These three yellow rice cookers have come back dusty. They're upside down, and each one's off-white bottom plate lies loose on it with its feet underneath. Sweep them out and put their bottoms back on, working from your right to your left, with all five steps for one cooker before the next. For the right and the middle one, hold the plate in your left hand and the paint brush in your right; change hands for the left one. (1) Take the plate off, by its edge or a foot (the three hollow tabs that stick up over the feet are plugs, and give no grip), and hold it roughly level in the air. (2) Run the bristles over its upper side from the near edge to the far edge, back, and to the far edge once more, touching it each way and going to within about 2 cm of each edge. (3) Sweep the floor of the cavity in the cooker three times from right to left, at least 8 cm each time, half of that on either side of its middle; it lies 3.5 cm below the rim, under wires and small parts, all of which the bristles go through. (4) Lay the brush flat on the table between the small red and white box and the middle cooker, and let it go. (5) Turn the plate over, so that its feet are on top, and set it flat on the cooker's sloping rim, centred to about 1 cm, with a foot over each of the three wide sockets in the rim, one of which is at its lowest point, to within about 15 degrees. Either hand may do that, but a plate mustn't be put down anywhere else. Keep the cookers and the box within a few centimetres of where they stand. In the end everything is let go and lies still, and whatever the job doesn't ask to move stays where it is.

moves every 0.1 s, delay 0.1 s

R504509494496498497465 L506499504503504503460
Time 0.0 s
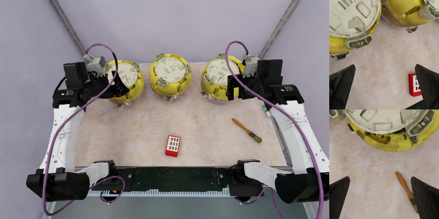C561 R579651357488568572599500516090 L450645358541557571590462478089

R509517489491496494465 L513497508506507507460
R515528481486493491475 L521496513510511511460
R520536477483491490500 L525492518514513513478
R518534478485491491500 L518489519515511512483
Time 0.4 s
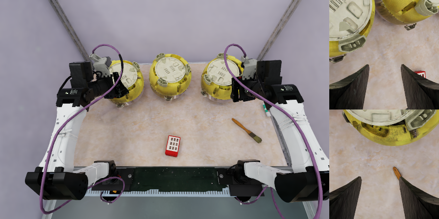C561 R581655355490573567598496519055 L455646358544558569590467470041

R517534477485490492500 L517486520517510511493
R517534477485489492500 L517484520518510511500
R519535477485489493500 L520484520518510511500
R521537476484489493500 L522484520518510511500
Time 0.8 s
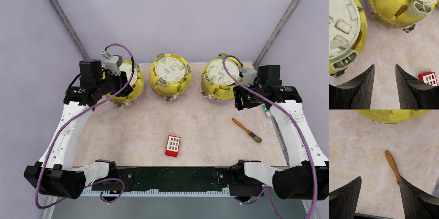C561 R588665349493583555596491526055 L462645361546555569588480457030

R521537475484489494500 L521484520518509511500
R521537475485488494500 L522484520518510511500
R514527481489490496500 L515484517516507509500
R514527481488489497500 L517483518516507509500
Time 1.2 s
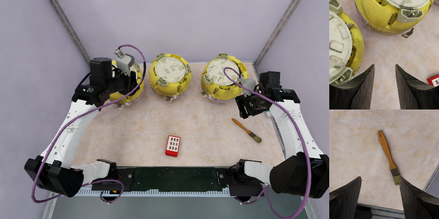C561 R595676342496591541593489534055 L469645364549552570584494446030

R515527480488489497500 L520481518517507509500
R520532476485489497500 L525481518519508509500
R521536472482487496500 L530479519521509511500
R522535473481486496500 L532477521523509511500
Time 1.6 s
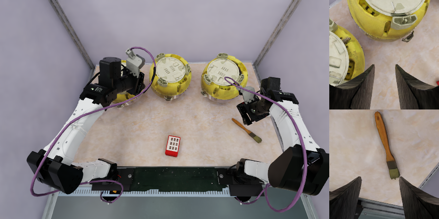C561 R601684336497595530590490542055 L475645366550550570579507439030

R518528477484487496500 L527479519521508510500
R520526479483486496500 L530480520522508511500
R521525482481485495500 L533478520525508512500
R522527489479484494500 L541479519527509514500
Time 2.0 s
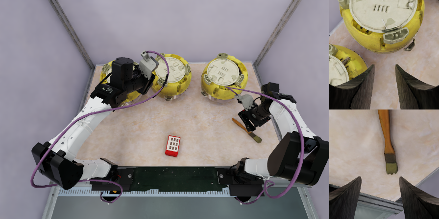C561 R607693331497599515584494553055 L485645369552546572570525433030

R520528495479484493500 L545480518528509515500
R516527502485487493500 L544482518528508516500
R513524508492490494500 L544483517529507516500
R510513510498494495500 L544483514529506516500
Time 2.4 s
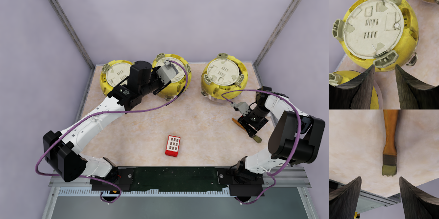C561 R611704328501600493577504563055 L499645371555541573554549432030

R506506508500495497500 L544483512530505515500
R502501504500497498500 L530481510524503510500
L529483508523502510500
L531486506523502511500
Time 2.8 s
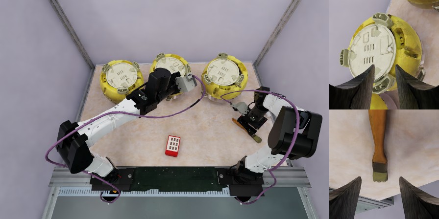C561 R613707331504600494576501565055 L513646371556534575538570440030

L526488505519501508500
L533493500520502510500
R500499498 L533492499521501510500
R500499498 L527490500519500507500
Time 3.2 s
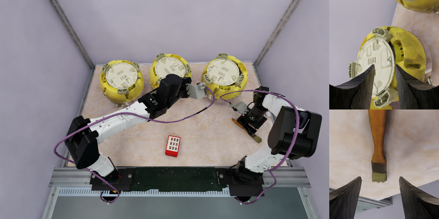C561 R613707331504600494575500566055 L522647371555530578526583450030

R500499498 L532495495519501509500
R499499498 L532495494520501510500
L527493495519500508500
L531496490519501509500
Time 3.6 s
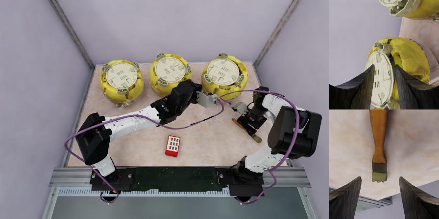C561 R613707331504600494575501567055 L532650368555525580513592463030

L531496488520500509500
L528494488519500507500
L527496486518500506500
L522493488516499505500
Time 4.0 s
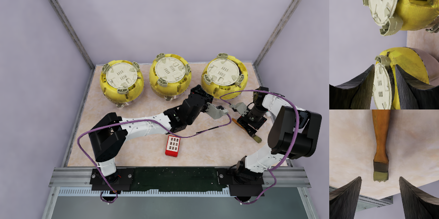C561 R613707330504600493575502567055 L542655363556520580499597476030

L518491490515498503500
R501499502 L515491491513498502500
L511489495510498500500
L509488496508498499500
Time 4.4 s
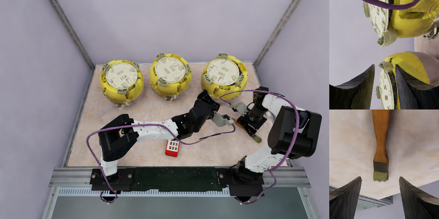C561 R613707330504600493574502567055 L548658359556516582490599487030

L507487497507499498500
L509487496507499497500
L510488495507499497500
L510490494506499498500
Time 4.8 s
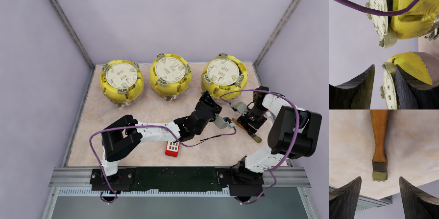C561 R613707331504600493574501567055 L549658357555514582487599492030

L510490494506499498500
L508487496505499497500
L506485498505499496500
L505484500504499495500
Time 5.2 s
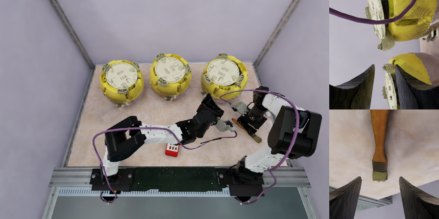C561 R613707331504600493574501567055 L551660355555513583484599495030

L504484501503499494500
L504485501503499494500
L504485500503500494500
L504487500502500495500
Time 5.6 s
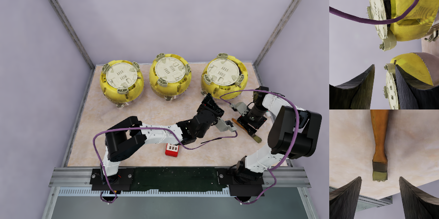C561 R613707331504600493574501567055 L551659356555511583485599496030

L503490500501500496500
L502495500
hold
L500503500
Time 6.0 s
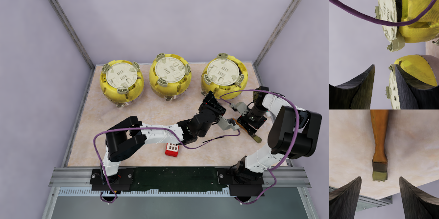C561 R613707331504600493574501567055 L552655356555507583490599498030

L500504500
L500503500
L499503500
L499502500
L499502500
L499502500
L499502500
L499502500
L499502500
L499502500
L499502500
hold
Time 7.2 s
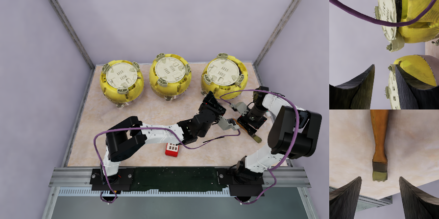C561 R613707331504600493574501567055 L553655356555507583490599498030

hold
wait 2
R499506500
R499512501
R498518501500501500500
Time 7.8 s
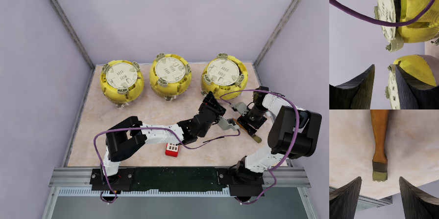C561 R613707331504600493574502567055 L552656356555508583489599497030

R498523501
R498525500
R497525500501502500500
R497519501
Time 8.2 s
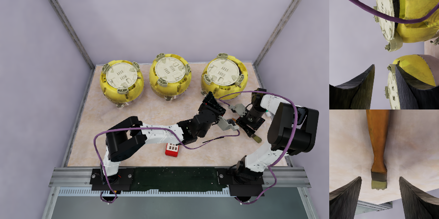C561 R613712331504600492574503567055 L552656356555508583489599497030

R498512501502502499500
R498507500
R497506498
R497506497
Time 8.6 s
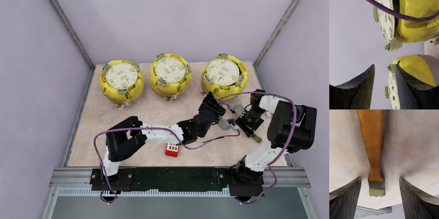C561 R613714332504600493575502566055 L552656356555508583489599497030

R496506496
R497505496500502500460
R497504495500502501460
R496504495500501502460
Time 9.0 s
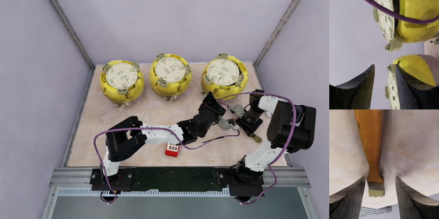C561 R614715332507600493575500566034 L552656356555508583489599497030

R496504496500501503476
R496504496500501502476
R496504496500501502476
R496494496
R496485496
R496478497
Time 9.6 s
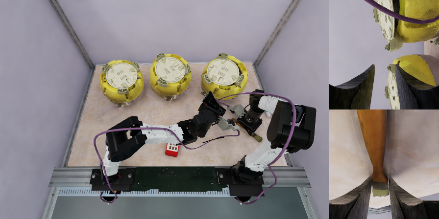C561 R614715332507600493575500566024 L552656356555508583489599497030

R496471497
R497474501
R498480503502501502490
R497487502
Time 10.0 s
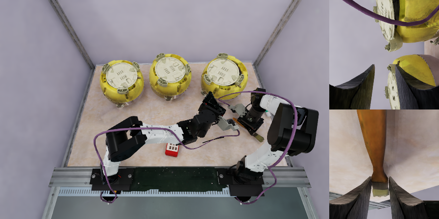C561 R613710331506599492575501566024 L552656356555508583489599497030

R497490502
R498491503
R498492504
R499493503
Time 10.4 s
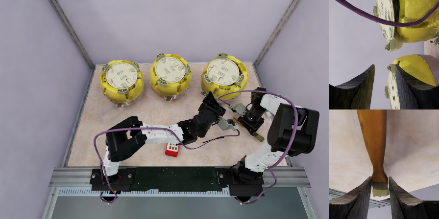C561 R613709330505599491575502566024 L552656356555508583489599497030

R499494502
R500496501
R500497501
hold
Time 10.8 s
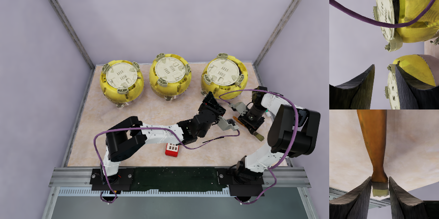C561 R612707331504600492575502566024 L552656356555508583489599497030

hold
hold
R501486496502500501490 L506502508
R502472491504500503490 L511505517
R502473492504499503490 L512505517
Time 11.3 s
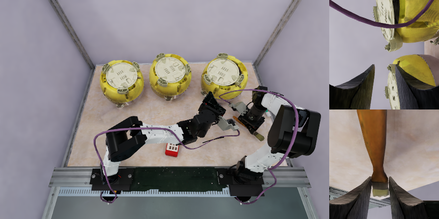C561 R612706331504600493576502565024 L552656356555508583489599497030

R499468499507499505490 L515508518
R494469506507497507490 L514513518
R490465512509497509490 L516514518
R492472510508497507490 L515512515
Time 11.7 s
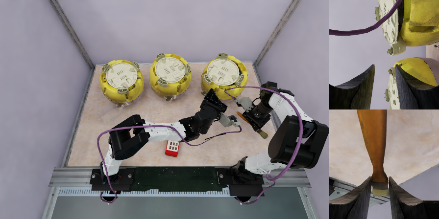C561 R612695332500600502577498564024 L555656360554507584491600498030

R491471510508497507490 L511511511
R489471508507497507490 L508510507500501503500
R488464512509497508490 L508509505
R490470511509498506490 L507509505
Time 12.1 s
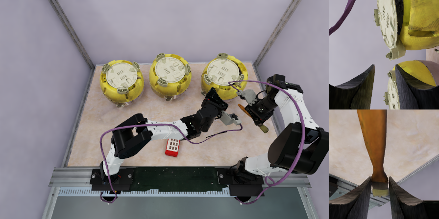C561 R610684336495599512577496564024 L556656362554507584491600498030

R488468510509498507490 L508509505
R487468509509498507490 L506509505
R486462512510498508490 L503506503
R488469511509498507490 L501502502
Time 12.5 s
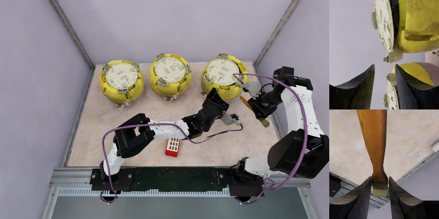C561 R607673339490597522576494564024 L558658363555508583489599498030

R487471509509499507490 L500498501
R487475508508499507490 L500497500
R488476509508499507490
R490476510508499506490
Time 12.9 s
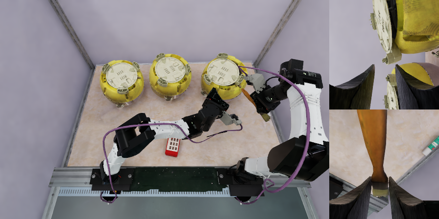C561 R604663341485594531576491564024 L558659363555508583488599498030

R492482509506499506490
R493486508505499505490
R494490508505499505490
R496492508505500504490
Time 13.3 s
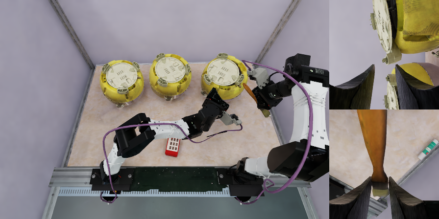C561 R602657343481591536576490564024 L558659363555508583488599498030

R497492509505500504490
R498490509505500503490
R498489510506500503490
R498490509505500503490
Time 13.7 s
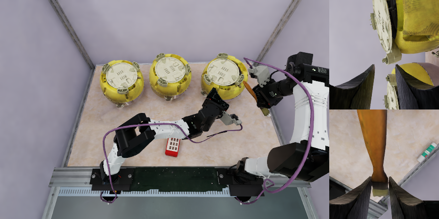C561 R601654343479590539576490564024 L558659363555508583488599498030

R499494508504500503490
R500497507503500502490
R500499507503500502490
R501500507
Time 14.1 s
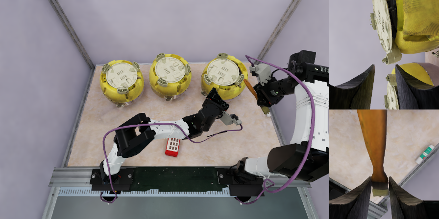C561 R600652344478589540576490564024 L558659363555508583488599498030

R501500507
R501500507
R501500507
R501500507
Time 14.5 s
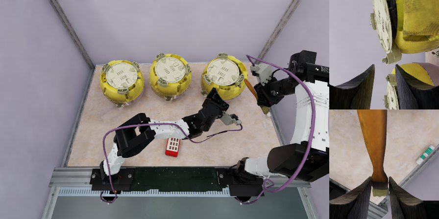C561 R600652344477588541576490564024 L558659363555508583488599498030

R501500506
R502501505
R501501503
R501502502
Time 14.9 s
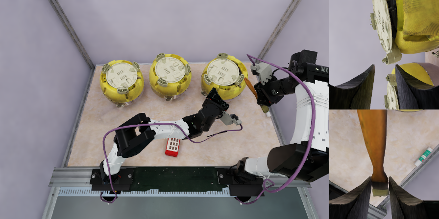C561 R600652345477587543576489564024 L558659363555508583488599498030

R500502501
R500502500
R500502500
R500502499
R500502499
hold
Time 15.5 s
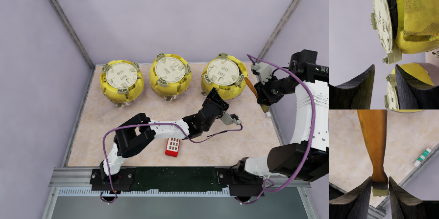C561 R601652346477587543576489564024 L558659363555508583488599498030

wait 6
L499502502500501499500
L498504503501501497500
L496506505501501496500
L498505504501502497500
L502505505
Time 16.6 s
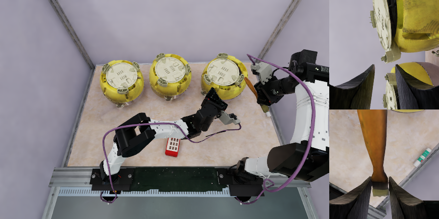C561 R601652346477587543576489564024 L556659364555507584490600499030

L505506505499503500500
L506508504
L507511506498502502500
L508513506498502503500
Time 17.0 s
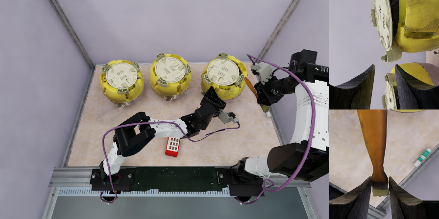C561 R601652346477587543576489564024 L556659365555505583492600499030

L508513506498502503500
L509513505498502503500
L509513504498502503500
L509511502498502503500
